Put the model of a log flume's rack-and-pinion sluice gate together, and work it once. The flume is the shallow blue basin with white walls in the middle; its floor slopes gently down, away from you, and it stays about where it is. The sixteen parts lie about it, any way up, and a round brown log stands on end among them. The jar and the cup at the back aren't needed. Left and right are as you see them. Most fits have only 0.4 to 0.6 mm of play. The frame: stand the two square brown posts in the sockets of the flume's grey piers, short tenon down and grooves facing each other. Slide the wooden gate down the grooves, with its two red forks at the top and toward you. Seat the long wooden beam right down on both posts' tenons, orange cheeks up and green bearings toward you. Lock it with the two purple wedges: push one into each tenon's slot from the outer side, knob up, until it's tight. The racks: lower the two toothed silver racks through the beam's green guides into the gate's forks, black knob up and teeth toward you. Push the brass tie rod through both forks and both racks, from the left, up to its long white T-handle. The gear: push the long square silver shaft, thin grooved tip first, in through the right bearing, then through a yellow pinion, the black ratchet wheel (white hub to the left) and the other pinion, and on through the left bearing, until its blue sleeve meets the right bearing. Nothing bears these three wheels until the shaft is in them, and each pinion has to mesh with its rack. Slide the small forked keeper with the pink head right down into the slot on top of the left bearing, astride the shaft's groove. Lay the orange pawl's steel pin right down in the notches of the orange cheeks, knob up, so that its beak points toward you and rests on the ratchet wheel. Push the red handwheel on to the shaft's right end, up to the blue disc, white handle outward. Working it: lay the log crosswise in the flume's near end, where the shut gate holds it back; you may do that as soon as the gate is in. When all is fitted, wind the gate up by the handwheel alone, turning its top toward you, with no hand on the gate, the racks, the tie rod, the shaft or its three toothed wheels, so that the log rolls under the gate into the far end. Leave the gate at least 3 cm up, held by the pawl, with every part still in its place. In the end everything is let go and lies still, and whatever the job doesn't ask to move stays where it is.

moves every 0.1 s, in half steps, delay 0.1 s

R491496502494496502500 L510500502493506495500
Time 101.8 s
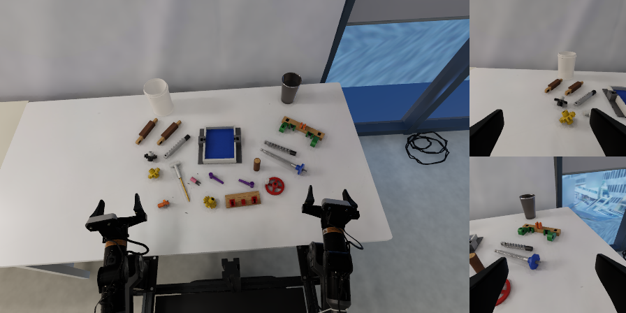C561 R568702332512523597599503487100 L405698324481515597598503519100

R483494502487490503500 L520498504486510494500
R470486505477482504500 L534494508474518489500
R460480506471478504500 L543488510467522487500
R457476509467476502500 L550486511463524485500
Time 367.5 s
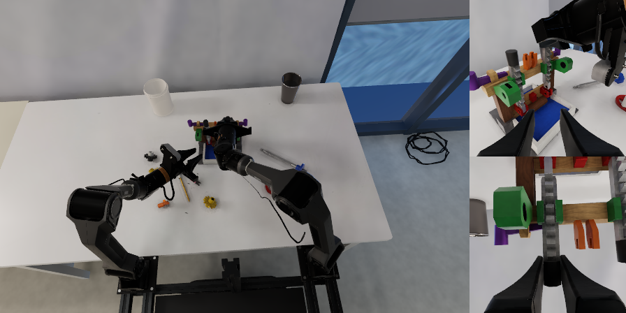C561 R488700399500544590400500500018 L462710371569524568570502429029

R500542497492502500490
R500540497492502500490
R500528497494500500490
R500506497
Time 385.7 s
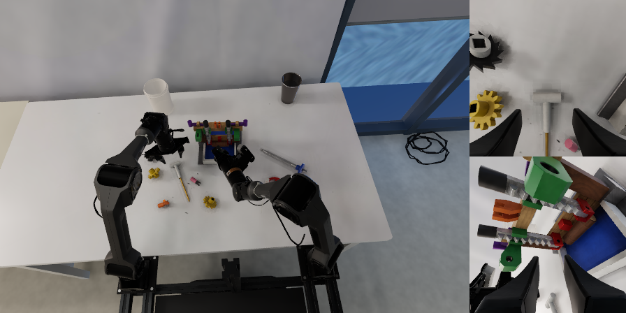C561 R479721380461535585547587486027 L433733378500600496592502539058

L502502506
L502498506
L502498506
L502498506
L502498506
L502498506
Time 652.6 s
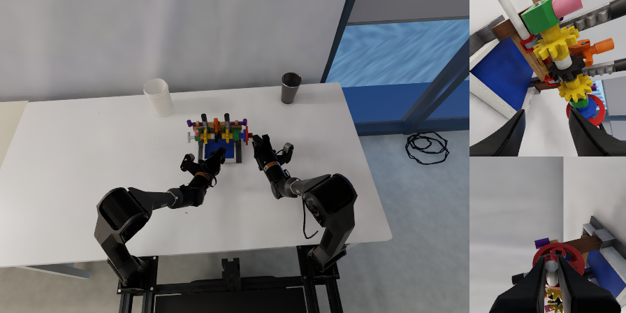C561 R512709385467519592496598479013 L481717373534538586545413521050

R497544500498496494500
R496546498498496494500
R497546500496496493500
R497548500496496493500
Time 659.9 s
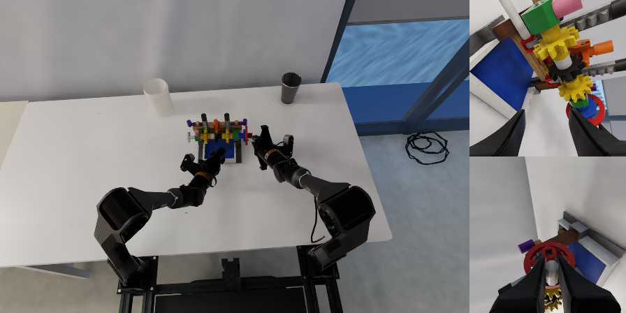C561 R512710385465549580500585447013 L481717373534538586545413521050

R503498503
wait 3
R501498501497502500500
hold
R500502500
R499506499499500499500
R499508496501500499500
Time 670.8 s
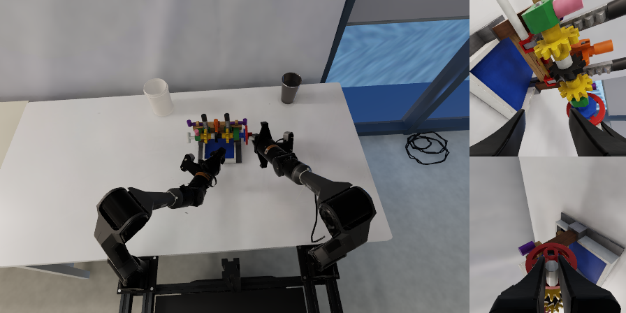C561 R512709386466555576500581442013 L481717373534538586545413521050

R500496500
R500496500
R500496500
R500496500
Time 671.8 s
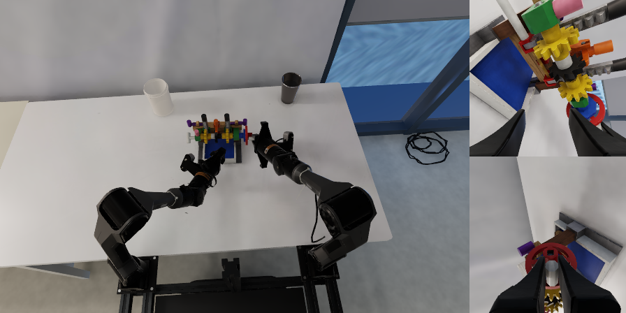C561 R512709386466556576501580441013 L481717373534538586545413521050

R499504499506500500500
R500504497507500502500
R499506496507500499500
R499508496508500500500
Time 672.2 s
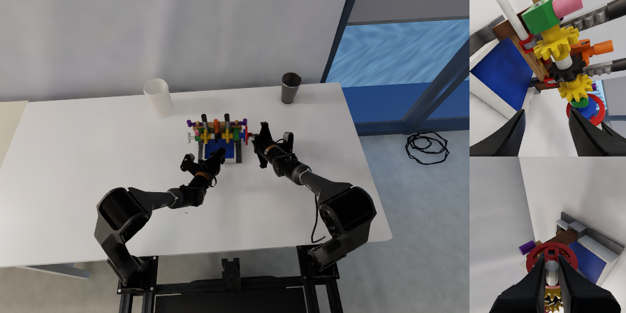C561 R512709386466554577500582443013 L481717373534538586545413521050

R499508496507500499500
R499510496507500499500
R500512497507500499500
R499514496507500499500
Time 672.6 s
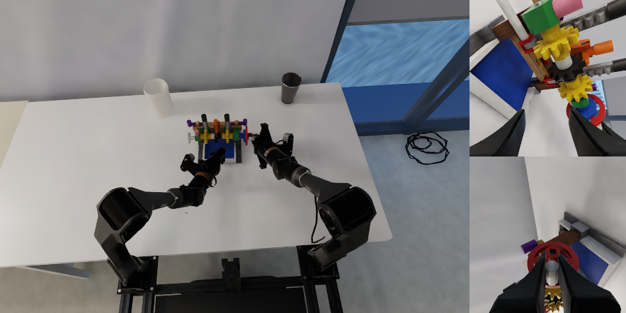C561 R512709385466550579500584446013 L481717373534538586545413521050

R500514494506500500500
R500516494504500499500
R500516494504500499500
R500518494504498499500
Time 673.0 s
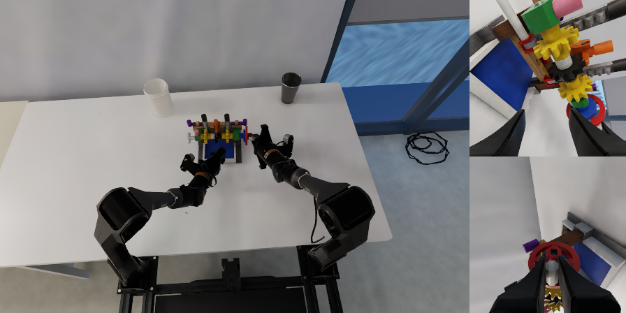C561 R512709385466546582499587450013 L481717373534538586545413521050

R499520493504498499500
R499520493504500499500
R499522493504500499500
R499522493504498496500
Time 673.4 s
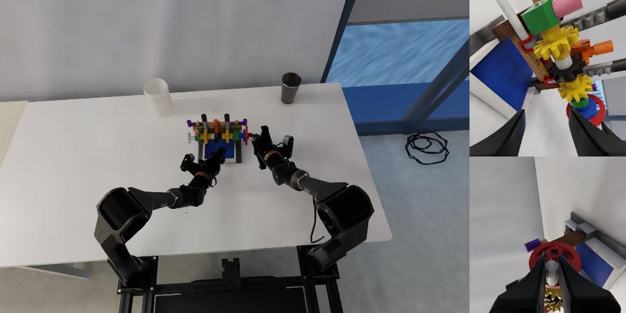C561 R512709386466543584499589454013 L481717373534538586545413521050

R499524493503498497500
R499524493503498497500
R499526493
R498528491503498497500
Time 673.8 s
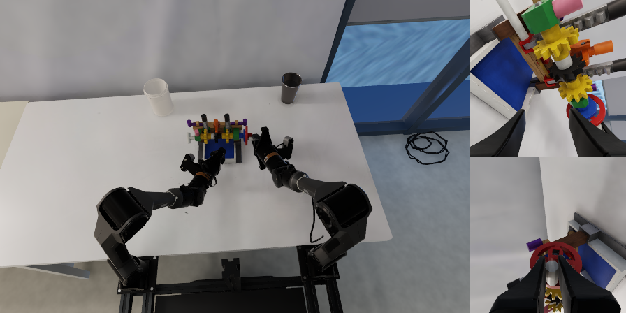C561 R512709386466539585498591458013 L481717373534538586545413521050

R498528491
R499528490502498496500
R499530490502498496500
R498532491
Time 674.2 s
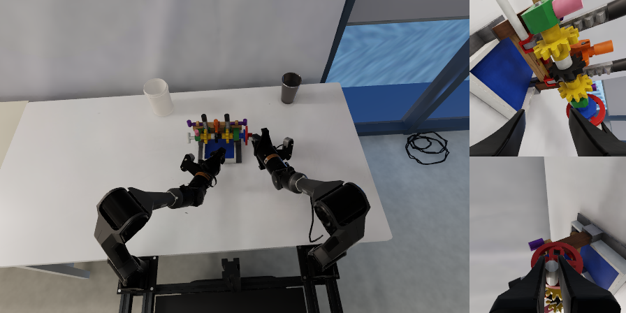C561 R512709386466535587498592462013 L481717373534538586545413521050

R498532491502498496500
R498534491
R498534491499498496500
R499536490499498496500
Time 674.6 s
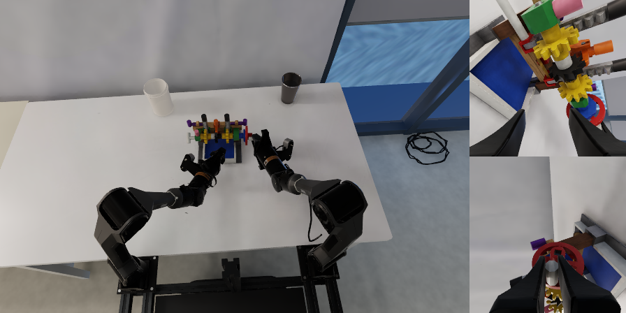C561 R512709386466532589498594466013 L481717373534538586545413521050

R498538489499498496500
R498538489499496496500
R496540490499496496500
R498542491496498496500
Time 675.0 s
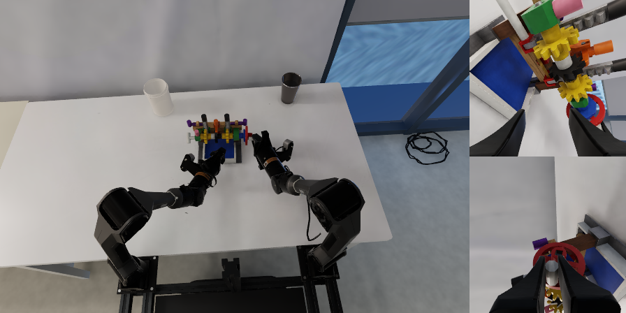C561 R512708386466527590498595470013 L481717373534538586545413521050

R498542489496498496500
R498544489496496496500
R496546490496496496500
R496546490496496496500
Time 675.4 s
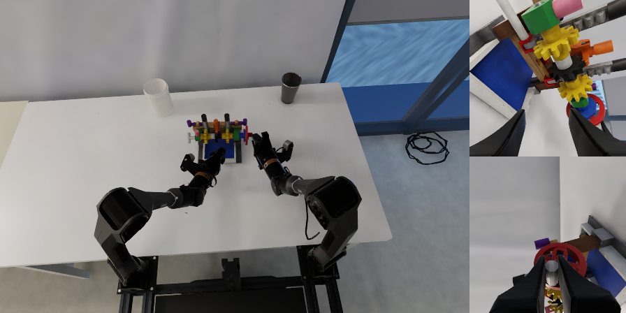C561 R512708386466523591497597474013 L481717373534538586545413521050

R498548489493496495500
R497548487493496495500
R495550488493496495500
R495550488493496495500
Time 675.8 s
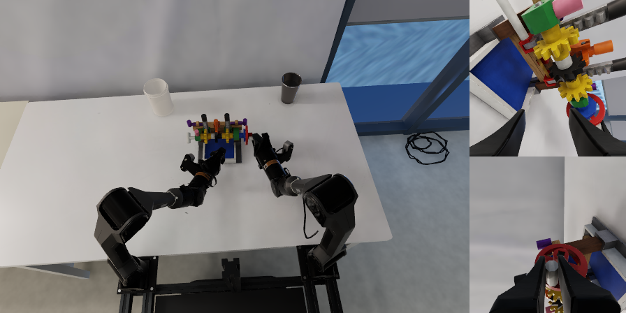C561 R512708387467519592497598479013 L481717373534538586545413521050

R495552488492496494500
R495554488492496494500
R495554488491496492500
R497554487488496492500
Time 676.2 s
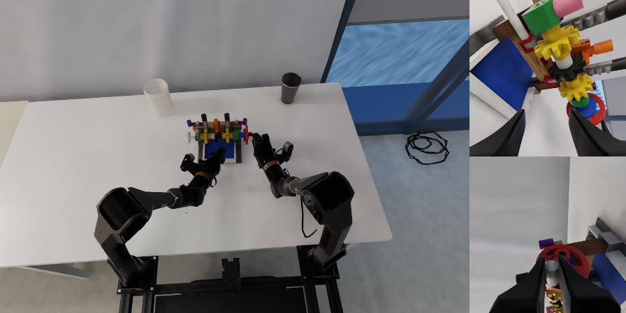C561 R512708387467515593496598483013 L481717373534538586545413521050

R495554486486496494500
R495554486485496492500
R495554486485496492500
R497552487483496493500
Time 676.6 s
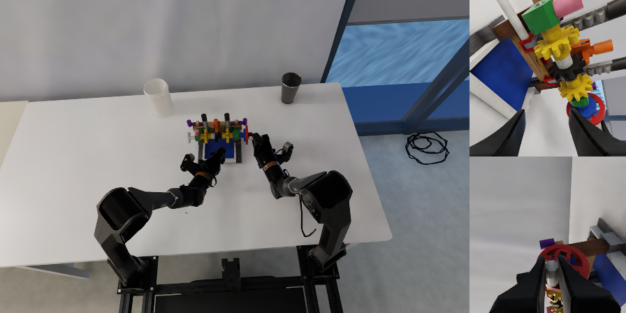C561 R512708387467514593496599484013 L481717373534538586545413521050

R495552488483496493500
R495552488483496493500
R495552488483496493500
R495550488483496493500
R495550488483496493500
R495550488486496494500
R495550488486496494500
R495550488483496493500
R497552487483496493500
R500500500500500500500
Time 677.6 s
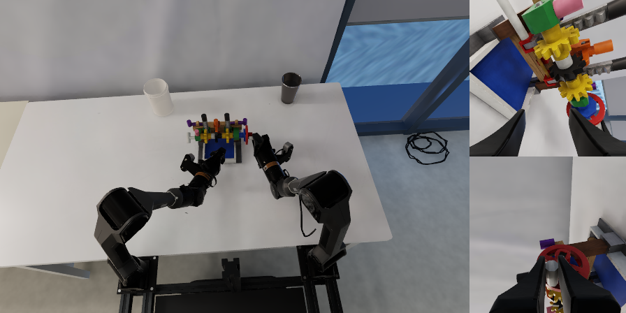C561 R512708387467513593496599485013 L481717373534538586545413521050

R500500500
R499508499
R499508499
R501504499494500500500
R504498499492500500500
R503500500487500498500
R503500500486500499500
R503498500486500499500
R503498500486500499500
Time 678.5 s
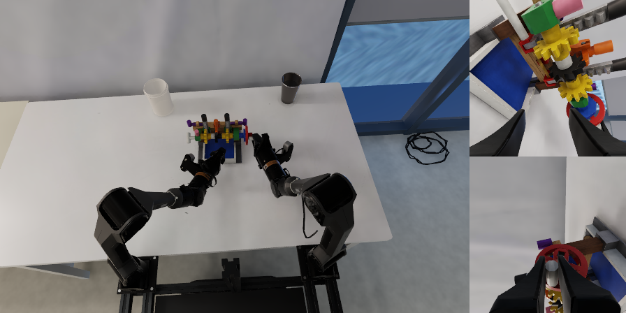C561 R512708386467520592497597478013 L481717373534538586545413521050

R501498501486500499500
R503498503489500499500
R503496503489500499500
R501496501489500499500
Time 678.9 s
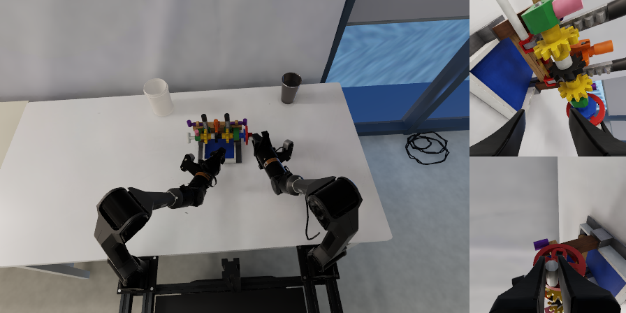C561 R512709386467526591497596471013 L481717373534538586545413521050

R501496501486500499500
R501496501486500499500
R501496501489498499500
R501496501489498499500
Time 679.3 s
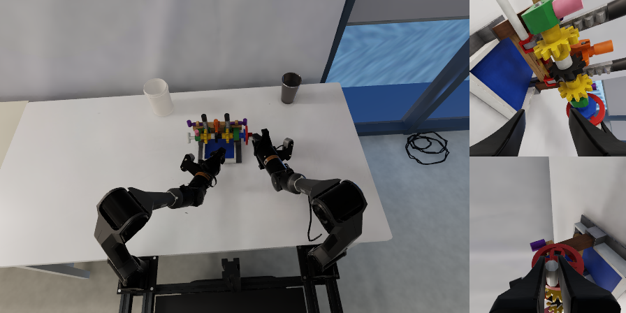C561 R512709386467533588498593464013 L481717373534538586545413521050

R501496501489498499500
R501496501489498499500
R501496501489500499500
R501494501487500501500
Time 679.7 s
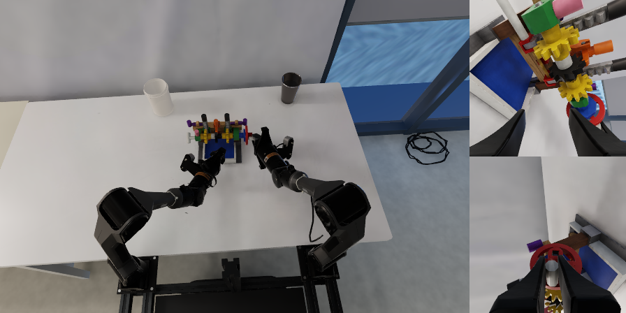C561 R512709386466539586499591458013 L481717373534538586545413521050

R501494501487498501500
R501494501487498501500
R501494501489500499500
R501494501489500499500
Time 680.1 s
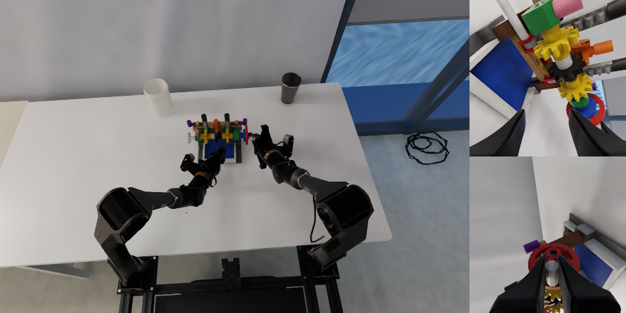C561 R512709386466546582499587451013 L481717373534538586545413521050

R501492501489500499500
R501492501490500501500
R501492501490500501500
R500492503489500502500
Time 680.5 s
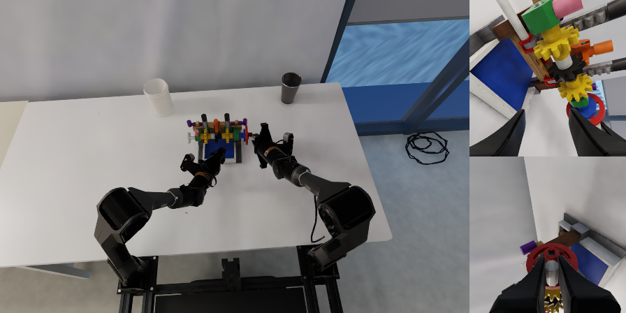C561 R512709386466552578500583445013 L481717373534538586545413521050

R500492503489500502500
R500492503490500501500
R500492503490500501500
R500492503492500500500
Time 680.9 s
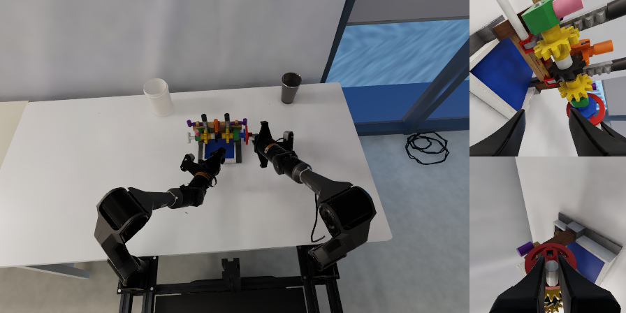C561 R512710386466557574500579439013 L481717373534538586545413521050

R500492503
R500492503
R501492504
R501492504
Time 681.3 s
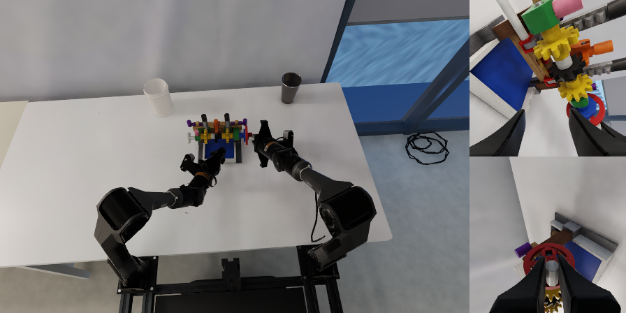C561 R512710386466560572501577436013 L481717373534538586545413521050

R501492504
R501492504
R501492504
R501492504
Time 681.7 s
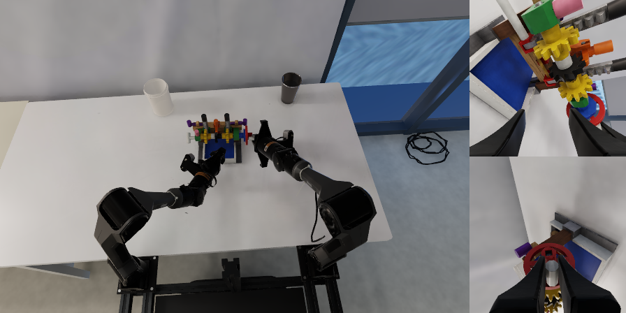C561 R512710386466561572501577436013 L481717373534538586545413521050

R501492504
R501494504
R501496501
hold
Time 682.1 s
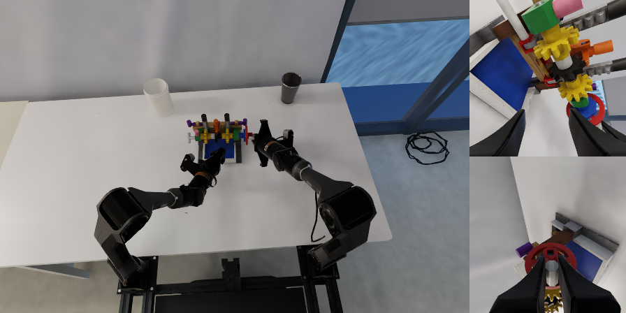C561 R512709386466560572501577436013 L481717373534538586545413521050

hold
hold
hold
hold
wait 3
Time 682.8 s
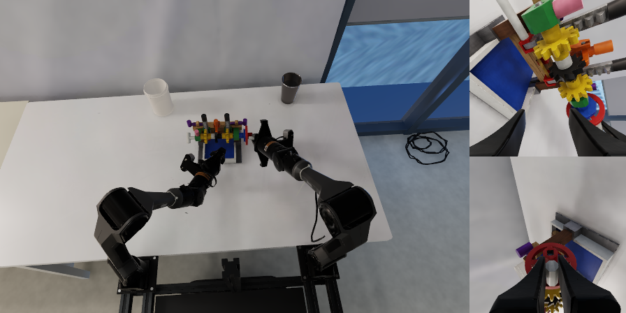C561 R512709386466560572501577436013 L481717373534538586545413521050

hold
R501496501
R501496501
hold
R500498500
hold
hold
hold
R500498500499502501500
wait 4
